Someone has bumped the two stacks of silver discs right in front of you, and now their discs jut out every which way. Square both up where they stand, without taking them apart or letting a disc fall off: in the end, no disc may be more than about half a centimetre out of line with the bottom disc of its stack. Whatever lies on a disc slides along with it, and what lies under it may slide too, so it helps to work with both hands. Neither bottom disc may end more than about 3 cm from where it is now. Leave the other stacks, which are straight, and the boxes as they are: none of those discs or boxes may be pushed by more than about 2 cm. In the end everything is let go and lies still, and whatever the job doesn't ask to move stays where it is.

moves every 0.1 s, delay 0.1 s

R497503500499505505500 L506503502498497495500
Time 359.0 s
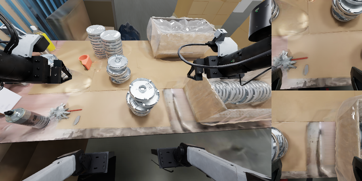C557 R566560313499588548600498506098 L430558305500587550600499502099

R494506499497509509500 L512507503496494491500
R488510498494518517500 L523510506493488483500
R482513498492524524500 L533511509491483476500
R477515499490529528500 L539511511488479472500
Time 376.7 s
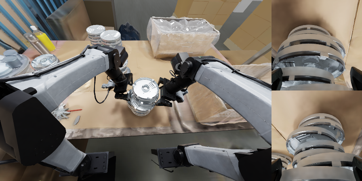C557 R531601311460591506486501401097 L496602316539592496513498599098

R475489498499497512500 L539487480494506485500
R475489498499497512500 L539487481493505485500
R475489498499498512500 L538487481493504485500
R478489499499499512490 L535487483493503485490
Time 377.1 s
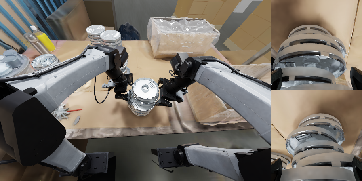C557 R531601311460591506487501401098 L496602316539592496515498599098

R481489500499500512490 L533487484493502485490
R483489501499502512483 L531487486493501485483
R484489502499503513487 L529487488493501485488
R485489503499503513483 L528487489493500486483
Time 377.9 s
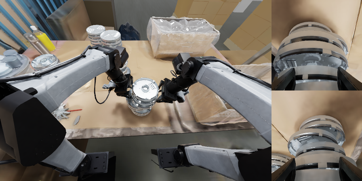C557 R532601311459591507484500401055 L498602315541591495514499599056

R486489503499503511488 L519488495495499488488
R486489503499503511483 L518489495495499489483
R487489503499502511488 L517489495495499490488
R486489503500502511494 L517490495496499490494
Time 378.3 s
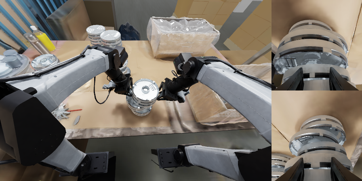C557 R533601312458591507482500402033 L498601315543590495512500599034

R486489503500501510500 L518490495496500490500
R491492503500502507500 L511493497497499493500
R497495503500503504500 L505495499498498496500
R513496507499509503500 L493496506498494497500
R529498511499515502500 L480497513498490498500
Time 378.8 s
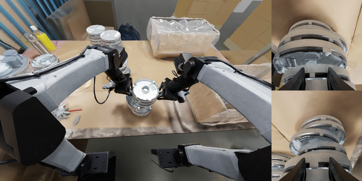C557 R533601312457590507481499402033 L498601316543590494512500599034

R527506515499516501540 L471505515498489499540
R519516516499514500540 L464514515499489501540
R503519509498508500540 L476516507499494502540
R495517502496505500527 L488513500499498502526
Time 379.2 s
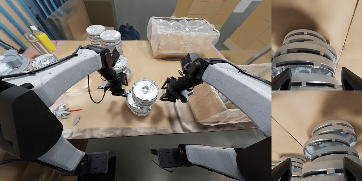C557 R539604317457589514470500405083 L489604320545589497501502600083

R495508500497503500515 L495506499501500501515
R497504500498503500500 L496504499
R500500501499503500500 L496500500
R501498501 L496498501
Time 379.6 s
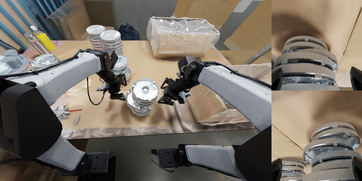C557 R538606317457589513469499405097 L489607319545589497502503600097

R501498501 L496498501
R501498501 L496498501
R501498501 L496497501
R501498501 L496497502
R501498501 L496497502
R501498501 L496497502
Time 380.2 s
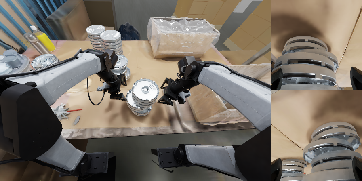C557 R538606317457589513468498405097 L489607319545589497502503600097

R501498501 L497497502
R501498501 L497497502
R501498501 L496497502
R501498501 L497497502
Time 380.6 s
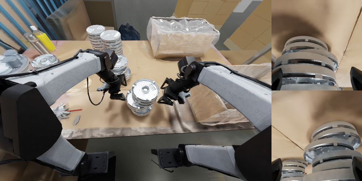C557 R538606317457589513467498406097 L489607319545589497502503600097

R501498502 L497497502
R501498502 L496498502
R501498502 L497498502
R496498501502497501500 L500498500501501499500
R492498501502494502500 L503498499501503497500
R488498499502493502500 L506498497501503497500
R485498498502492502500 L508498496500504498500
R485498497502492501500 L509498494500504499500
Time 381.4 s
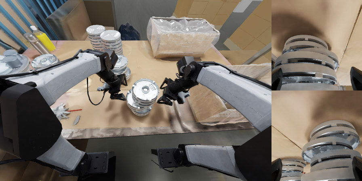C557 R536606316456589512470498405097 L489606319546589497504502600097

R485498497502492501500 L510498494500504499500
R485499496501492501500 L512498492500504499500
R485499496501492501500 L513498492499504499500
R485498496501492501500 L513498491499504499500
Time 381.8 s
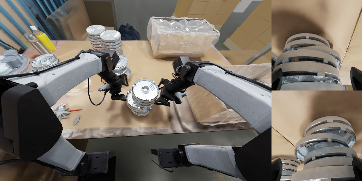C557 R532606315456589509476498403097 L491606318546589496507501600098

R484498496501492502500 L515498490499505499500
R484498496501493502500 L517498489499505499500
R484498496501493502500 L518497489499505499500
R484498496501493502500 L518497489498504498500
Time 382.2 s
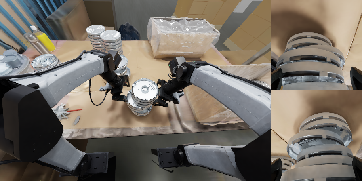C557 R528606313455589506482498402097 L493607317545589495511500599098

R484498496501493502500 L519497489498504498500
R482496497502493505500 L522495489498504495500
R479493498502493508500 L525492489498504492500
R478490499502494510500 L527490489497504490500
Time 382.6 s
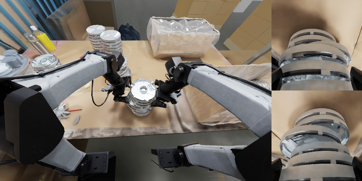C557 R525606312455589505485498401098 L495607315544589493515501599098

R475488499502493512500 L530488488496504488500
R479489500502494510500 L525489490497503489500
R480490500502495510500 L524489491497503490500
R483490502502496510490 L522489492497502490490
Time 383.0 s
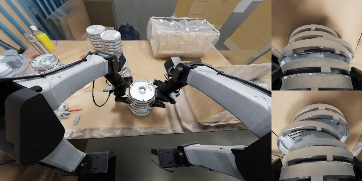C557 R524606312453588504486498401098 L497606314546589492516501599098

R486490503502497510490 L520489494497501490490
R487490504502498510483 L518489494497501489482
R488490506502498510488 L518489494496501489486
R488490505502498510482 L518489494496501489482
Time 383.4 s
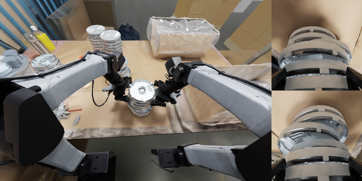C557 R525606312453588504485497401080 L495606315545589494514500599080

R488491506503498510487 L519489494496501489487
R488491507503499510483 L519489494496501489483
R487491506503499510488 L520489493496502489488
R487491505502499510483 L520489493496502489483
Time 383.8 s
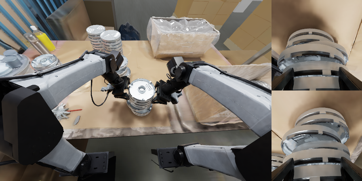C557 R527606312453588505483497401060 L494606316545589495512500599060

R487491505502498510487 L521489493496502489487
R486491504502498509493 L522489492496503488492
R485491504502498510500 L524489491496503488500
R492495505502499506500 L516493493497502492500
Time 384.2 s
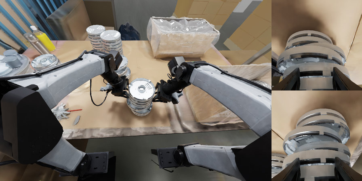C557 R527606313453588506483497402048 L493606317545589495510500599048

R499499505502500502500 L508496496497501496500
R510500508502504501500 L499498500498498497500
R521501511502507499500 L491499505498496498500
R520509510502508504532 L486507503498496494533
R515518507503507508532 L481516502498496491533
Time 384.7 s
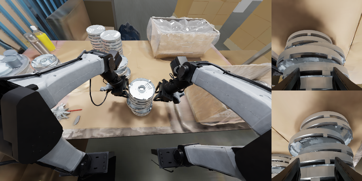C557 R532606316453588511476499403064 L492606317547588496508500600063

R503521498502503510516 L486517498497499491516
R493517491500499510500 L495511494498501491500
R491507493500497507500 L502504497500502493500
R494502495501498505500 L502502497499501496500
